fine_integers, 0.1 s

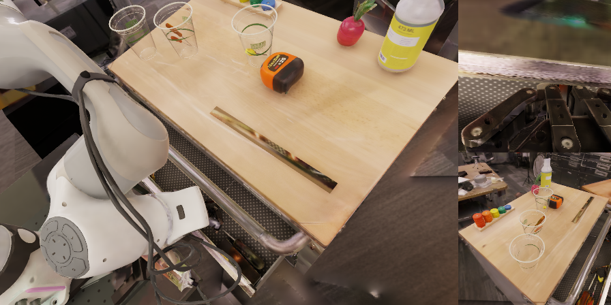R 332 -141 -107, 44 10 -89, -20 98 1, 9. Camera 320 -372 451, 20 46 -86, 71 -68 -20
33213,-14051,-10702,-2655,26597,812,895

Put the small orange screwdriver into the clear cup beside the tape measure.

33408,-14177,-10808,-2758,26535,740,4
